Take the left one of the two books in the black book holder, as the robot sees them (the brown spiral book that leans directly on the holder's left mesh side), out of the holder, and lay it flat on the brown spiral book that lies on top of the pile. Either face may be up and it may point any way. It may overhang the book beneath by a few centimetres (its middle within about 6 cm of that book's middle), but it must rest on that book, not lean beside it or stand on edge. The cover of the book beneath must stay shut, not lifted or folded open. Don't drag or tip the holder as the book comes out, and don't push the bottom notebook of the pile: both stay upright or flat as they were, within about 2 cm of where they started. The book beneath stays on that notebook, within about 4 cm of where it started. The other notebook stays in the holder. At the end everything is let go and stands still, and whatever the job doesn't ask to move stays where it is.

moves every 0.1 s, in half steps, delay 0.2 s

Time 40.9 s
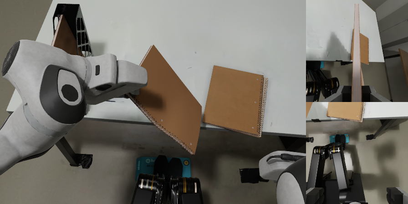C558 R578645290500600502599500486077e559581171 L491644345570568521571431486011e424573227

L559548506503488477490
L566554507502486473490
L551544505502490482490
L552548509500488482490
L556546515501484480490
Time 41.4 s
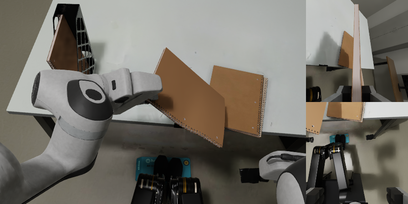C558 R578645290500600502599500486077e559581171 L503653347579555527559420489011e431573235

L565552517501482476490
L550542511500490484490
L552546513498490482490
L557546517499486478490
L565552515500484474490
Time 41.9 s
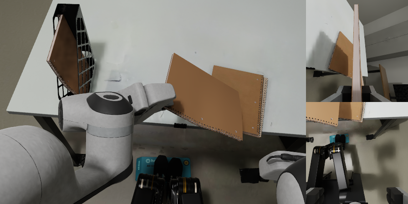C558 R578645290500600502599500486077e559581171 L513662348583543536549413493012e444573241

L571562515500484474490
L575566514498484474490
L577568514498484474490
L577566514498484474490
L577564514498484472490
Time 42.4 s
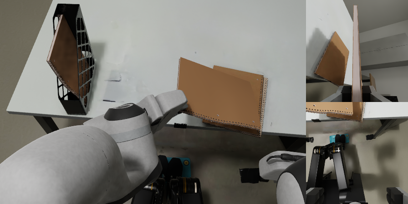C558 R578645290500600502599500486077e559581171 L525672352584527547532405497012e461577247

L570558513498484474490
L550542509499490480490
L540532509500492482490
L532522510500492484490
L529514508500492484490
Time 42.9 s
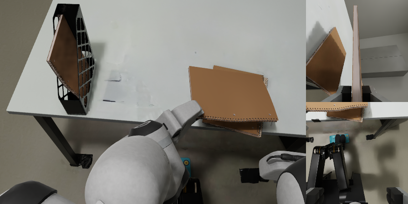C558 R578645290500600502599500486077e559581171 L538685354582514556518402499012e479586252

L529510504500494484490
L527508502500496486490e504512518
L520504501498496488490e498508518
L516502502499498490490
L514496502501498490490
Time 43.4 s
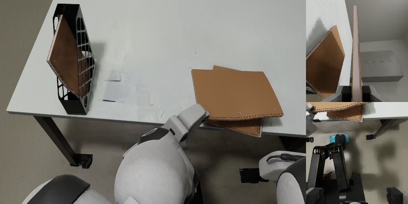C558 R578645290500600502599500486077e559581171 L544690355580508560510400500012e486592255

L516496500501498490490
L518498498501498490490e494502513
L516496496499498492490e491500511
L508490499499498492490
L500484502499498492490
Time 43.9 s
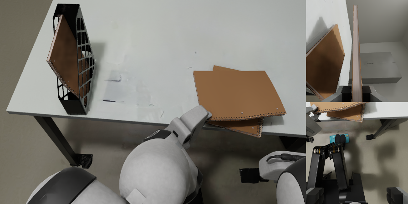C558 R578645290500600502599500486077e559581171 L546693356579505561507400500012e487594258

L500482500501498494490
L502482498501498494490
L501482496499498494490
L501484496
L497486496
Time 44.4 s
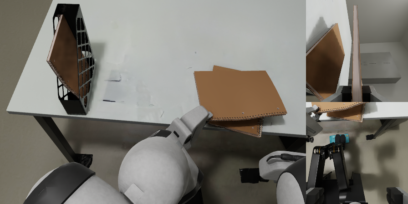C558 R578645290500600502599500486077e559581171 L547693356579504561506400500012e486594259

L498486498
L496488499
L496488499
L494490499
L494494497
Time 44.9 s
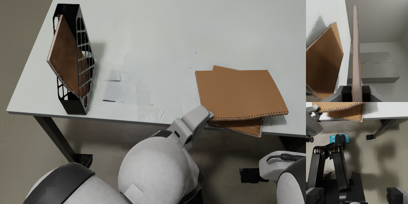C558 R578645290500600502599500486077e559581171 L548692356579503561505400499012e486594259

L494500497
L494502497
L494502499
hold
hold
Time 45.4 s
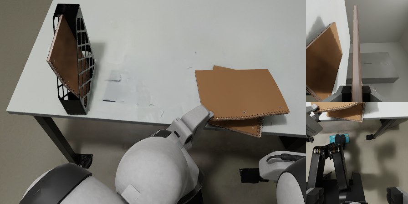C558 R578645290500600502599500486077e559581171 L547691356579503561504400500012e485593258

L499498504
L499498504
L499498504
L499498504
L499500504
L499500506
L499500506
L503528510500496500490
L510556513500494498490
L510558515502494500490e474530574
L507566525504492499490
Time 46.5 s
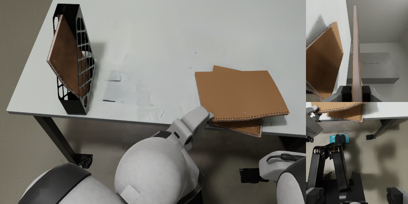C558 R578645290500600502599500486077e559581171 L548692354579504561504400501012e484593259

L506568531504492499490
L510570531504492499490
L514560526504494499490
L513554524504496499490
L509546523506496499490
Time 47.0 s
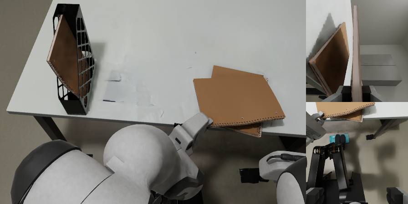C558 R578645290500600502599500486077e559581171 L548702355577505563504400503012e480597269

L509542519506496497490e492540547
L508538517506496497490e486536546
L504536518506496497490
L502534518506498497490
L504534516506498497490
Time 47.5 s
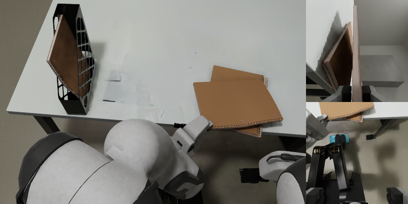C558 R578645290500600502599500486077e559581171 L550707356577506564505400503012e479601275

L508534511506500497490e484536543
L509530509506500499490e483532541
L507526509506500499490
L507524509506502499490
L509522509506504499490
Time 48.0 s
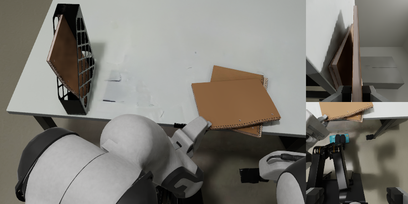C558 R578645290500600502599500486077e559581171 L549710357575505565504400503012e477603278

L511522507506504501490
L511520505506504501490
L510520503506504499490
L508516501
L508510497
